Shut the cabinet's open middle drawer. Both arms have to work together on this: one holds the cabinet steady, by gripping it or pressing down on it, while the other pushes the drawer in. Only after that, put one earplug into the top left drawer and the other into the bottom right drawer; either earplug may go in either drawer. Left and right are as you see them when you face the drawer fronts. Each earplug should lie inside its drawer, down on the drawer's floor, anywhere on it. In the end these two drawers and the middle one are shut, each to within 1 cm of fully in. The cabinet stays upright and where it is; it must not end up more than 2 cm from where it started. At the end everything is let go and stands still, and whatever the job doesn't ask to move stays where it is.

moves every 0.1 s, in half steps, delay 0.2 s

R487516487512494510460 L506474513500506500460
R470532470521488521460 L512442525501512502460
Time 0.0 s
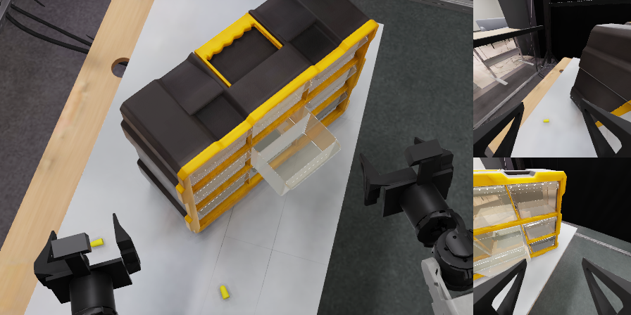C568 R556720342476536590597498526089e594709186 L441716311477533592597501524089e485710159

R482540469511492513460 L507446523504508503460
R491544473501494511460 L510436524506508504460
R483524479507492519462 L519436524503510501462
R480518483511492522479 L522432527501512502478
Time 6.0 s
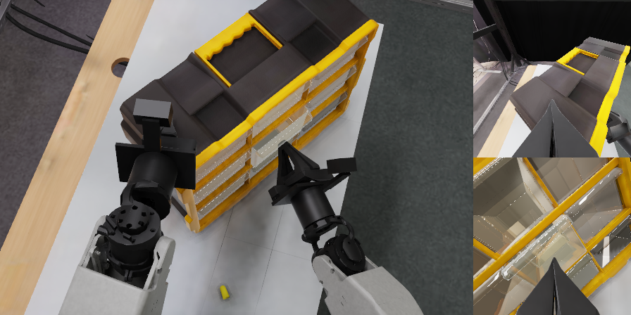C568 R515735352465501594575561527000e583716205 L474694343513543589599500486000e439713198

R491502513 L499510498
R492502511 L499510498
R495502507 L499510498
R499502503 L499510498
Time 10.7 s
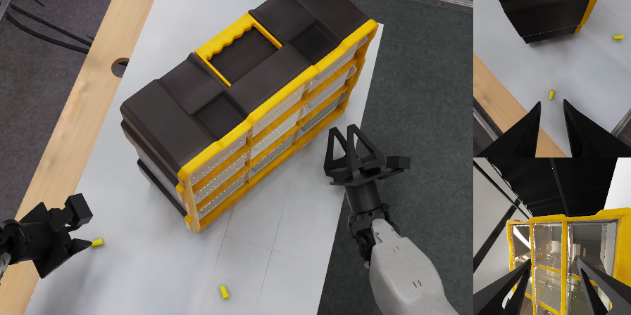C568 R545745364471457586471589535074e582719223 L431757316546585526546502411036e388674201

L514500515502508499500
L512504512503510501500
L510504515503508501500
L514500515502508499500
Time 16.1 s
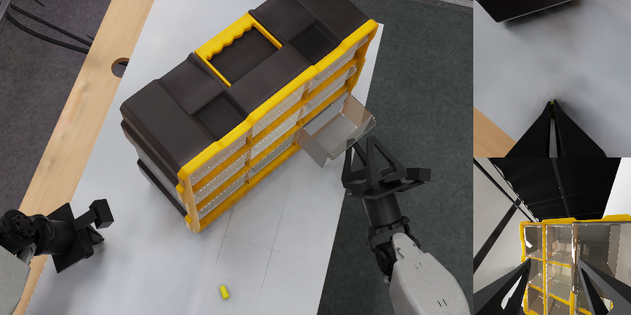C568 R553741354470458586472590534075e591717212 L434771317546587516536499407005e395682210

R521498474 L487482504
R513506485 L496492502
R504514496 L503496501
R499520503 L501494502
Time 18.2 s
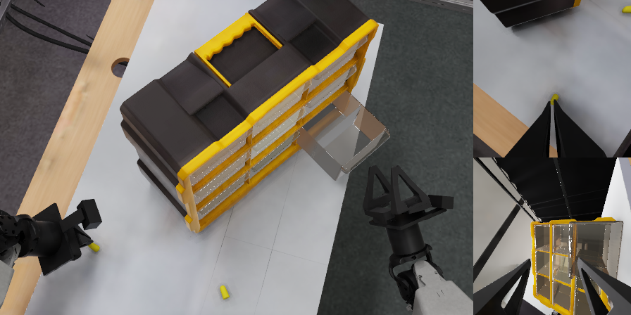C568 R561744344470456585471589536075e595715204 L431766317545588517537499407005e391679207

L498496496501514502531
L496494491502530504531
L492492497503536505518
L484490504503534505500
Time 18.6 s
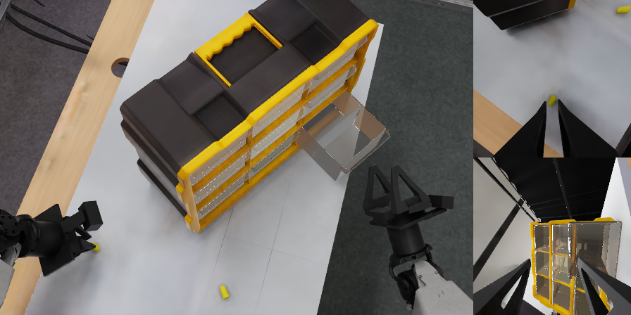C568 R561744344470457585471589535075e595715204 L432766315547588512527499404033e391678209

L486492507503534505500
L494496510501536506500
L497500513500536509500
L504500518502534508500
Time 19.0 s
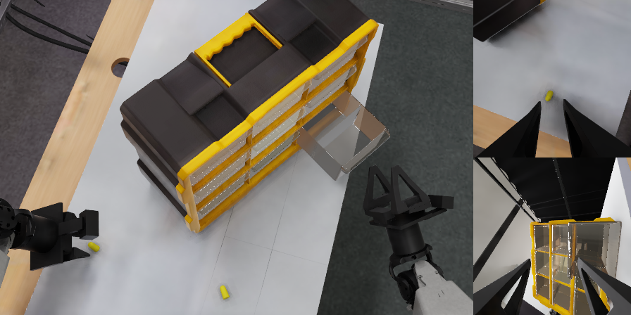C568 R561744344470457585471589535075e595715204 L429765314544590500502499400035e391677214

L508496516502520504500
L503496510
hold
hold
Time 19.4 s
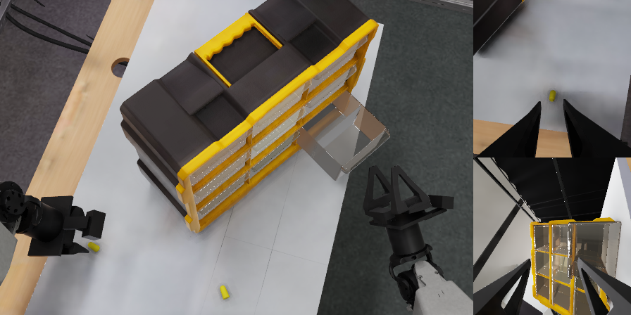C568 R561745344470457585471589535075e595715204 L430764317541591494487500401035e392677219

hold
hold
hold
L500520496
L501532493
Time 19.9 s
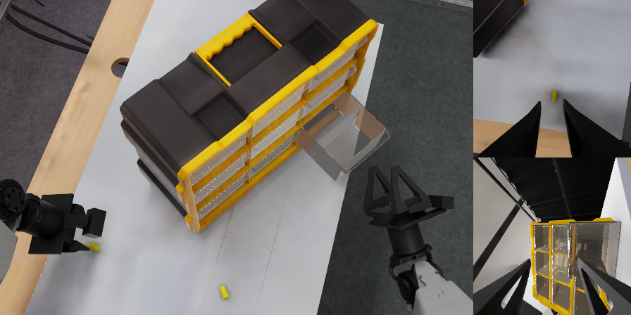C568 R561745344470457585471589535075e595715204 L430764317541591494487500401035e392677219

L503534492
L515528495
L519518502
L515514504
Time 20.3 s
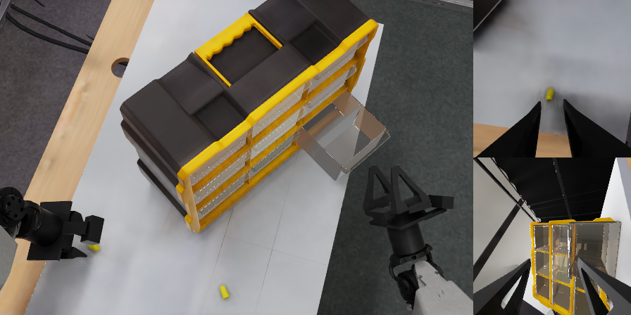C568 R561745344470457585471589535075e595715204 L429770315540591493487499401035e393678219

L511510504
L505512502
L505514502
L505514502
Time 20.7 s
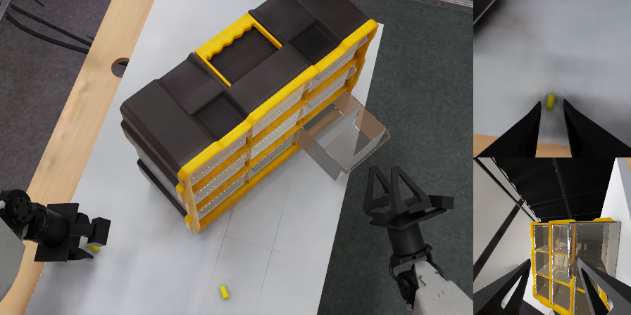C568 R561745344470457585471589535075e595715204 L430773315540591494487499401035e394680220

L507514501
L507510501
L505506502
L505506502
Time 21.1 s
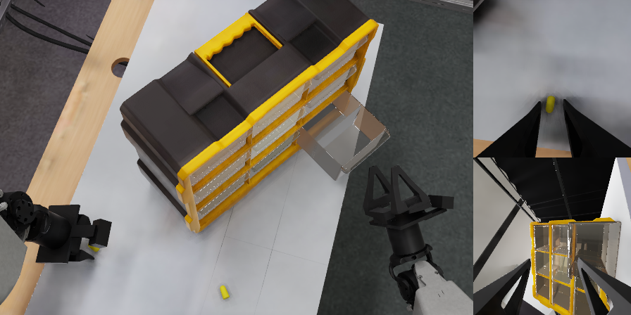C568 R561745344470457585471589535075e595715204 L430774315540591494486499401035e395680220

L507506501
L505506502
L507506501
L507506501
L505506502
L505506502
L505506502
L507506501
L507506501
L505506502
L507502501502514499500
L507498501502528499500
L507498501500520500472
L508498503500504500472
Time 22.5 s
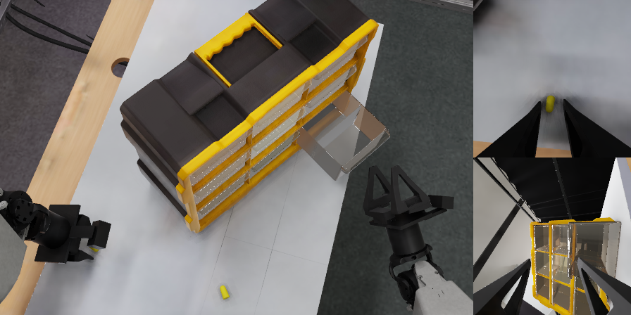C568 R561745344470457585471589535075e595715204 L430774315540591491477500403035e395680221

L506498499499500498485
L503498496
hold
hold
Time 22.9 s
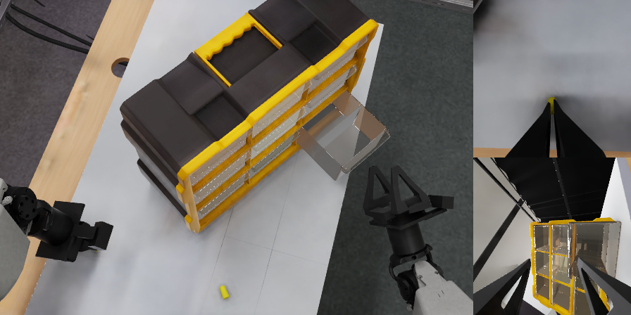C568 R561745344470457585471589535075e595715204 L431774316540591490475501403005e396680223

hold
hold
hold
hold
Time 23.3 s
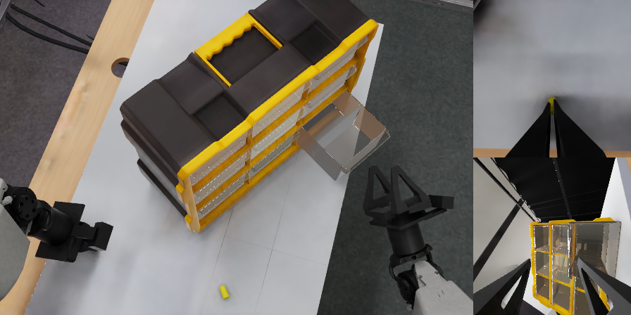C568 R561745344470457585471589535075e595715204 L431774315540591490475500403005e395680222

L500490500
L500480500
L489458505
L472440512
L472456512
L481476516
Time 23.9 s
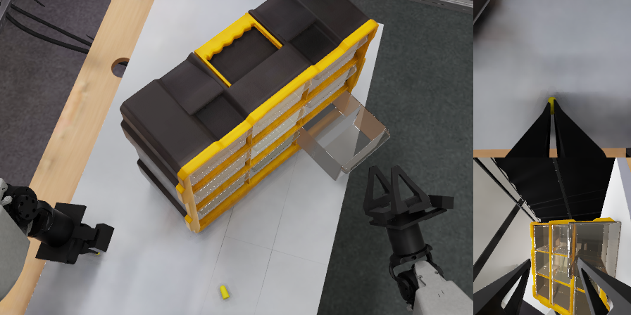C568 R561745344470457585471589535075e595715204 L431769313540591487473498404005e394679222

L495492509
L503498505
L504500503
L504498503
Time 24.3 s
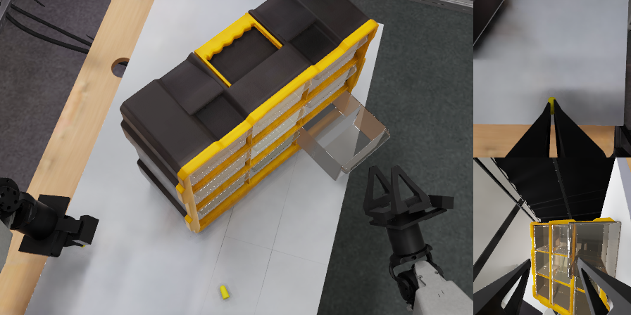C568 R561745344470457585471589535075e596715204 L427765316539591489474499403005e392676221

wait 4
R500512500488500495460 L521494483502504504500
R498526501474502488460 L540488463503508505500
R499530498471506486460 L554488447504512504500
R499530498473506486460 L543492443504512507500
R493528504473506486476 L540492446504510507500
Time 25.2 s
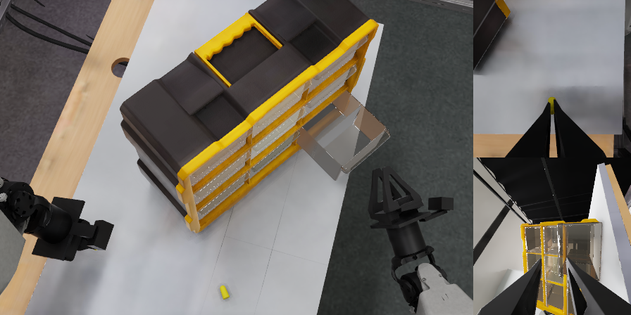C568 R561750344469474591479596521024e596714201 L437763311538592490470502405005e391676218

R487526509471506487495 L544488454505510506500
R482522513474506488500 L550484457507510505500
R479524517474504488500 L553486458505510506500
R486510512486502494500 L555488462505510506500
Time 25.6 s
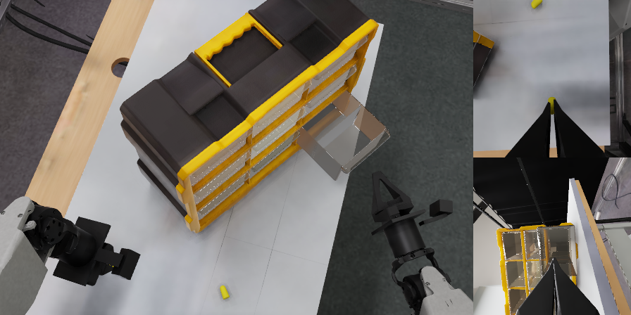C568 R560758346471497596490599500000e596713198 L446761302533594491464504407005e389674212

R491494504 L556486468507510505500
R494494501 L560484477509508505500
R494496501 L563484482509508505500e513518494
R494496501 L564484490506510504500e519526502
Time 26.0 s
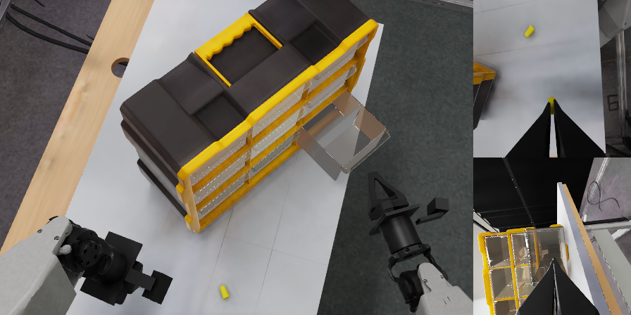C568 R560760347472505596493600493000e595713197 L458758295529596494458507410005e389675210

R496496500 L573486490505510502500
R498496501 L576482505507508501500
L571480512508508503500
L568482520510508502500
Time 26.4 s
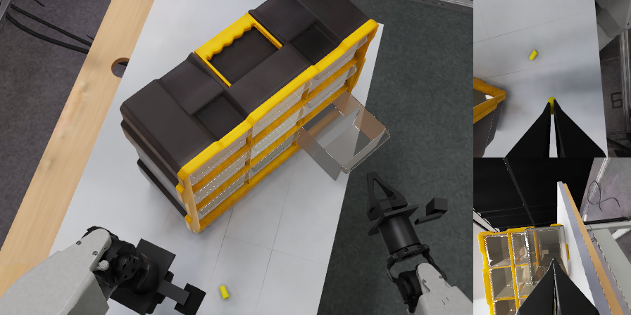C568 R559760347472505596493600493000e595713197 L471755293526597496452509413005e393679211

L571480525510508502500
L568480529508508503500
L568480533508508503500
L566480539507508501500
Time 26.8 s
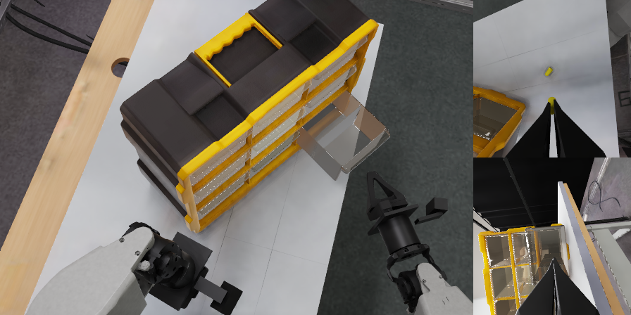C568 R559760347472505596493600493000e595713197 L484753297523597500448513416005e398685217

L562482541507506501500
L560482544508506503500
L558486545506506504500
L557484548505506502500
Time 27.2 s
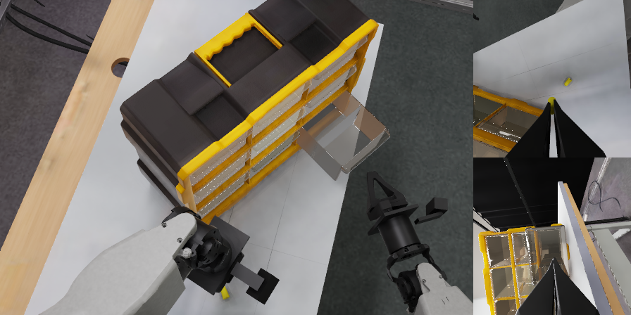C568 R559760347472505596493600493000e595713197 L497749303523597504443516419005e406690227

L556484550507504501500e551522549
L554484551508504503500e553520548
L557488548505506502500
L556486550505506502500
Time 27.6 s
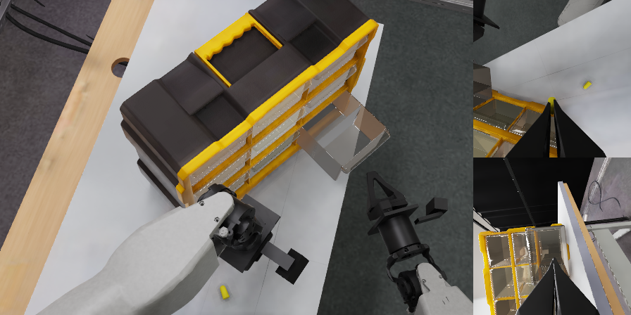C568 R559760347472505596493600493000e595713197 L507746312521598507440518422005e415693236

L551484557506506504500
L551486557506504504500
L551488557506506504500
L552488555505506502500
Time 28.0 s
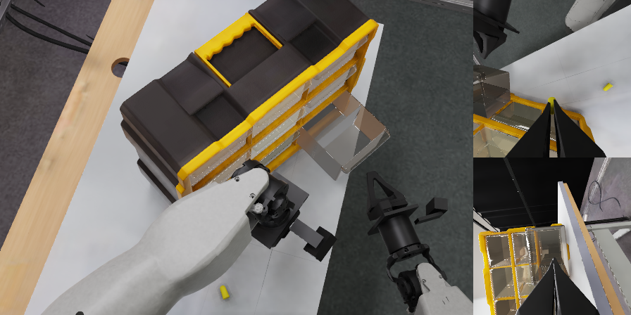C568 R559760347472505596493600493000e595713197 L518744322520598509438520424005e425695246

L550488556505506502500
L546488557506506504500
L546490557504506504500
L547490559504506504500
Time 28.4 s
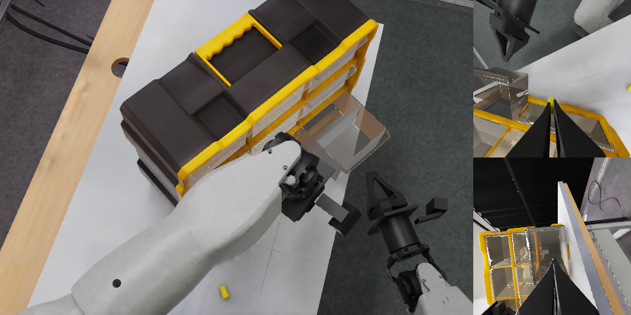C568 R559760347472504596493600493000e595713197 L528743332519598512435521427005e435695256

L545490560504506504500
L545492560504506504500
L544492561506506504500
L528494539504504503500
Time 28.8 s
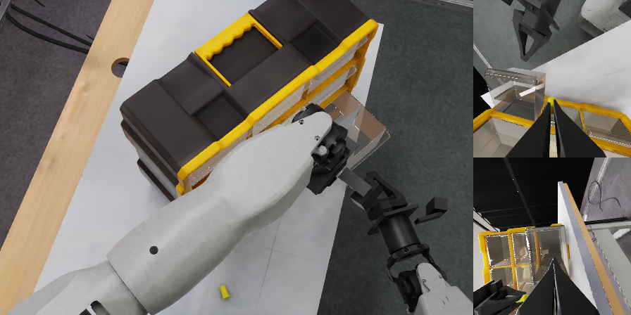C568 R559760347472504596493600493000e595713197 L536742343517598513432521430005e445693264

L523496533504504503500
L522500536503504505500
L519504538503504505500
L517498525
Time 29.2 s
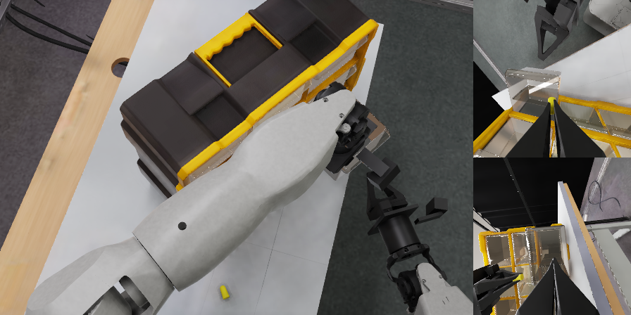C568 R559760347472504596493600493000e595713197 L542742350515598514430521432005e452691270

L512498521504504503500
L508506521503504505500
L508508521502504508500
L508504516503502505500
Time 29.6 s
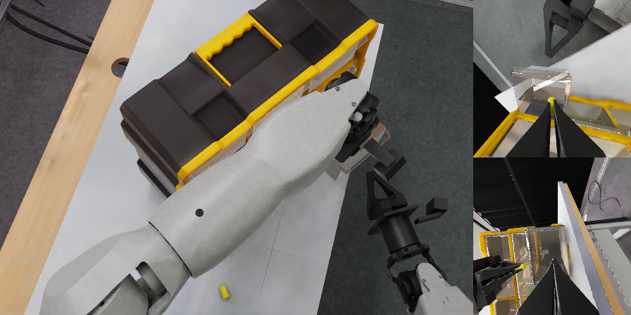C568 R559760347472504596493600493000e595713197 L545742354513598515428520434005e457689273

L508502516502502504500
L505504515502504504500
L504506516503504505500
L504504513
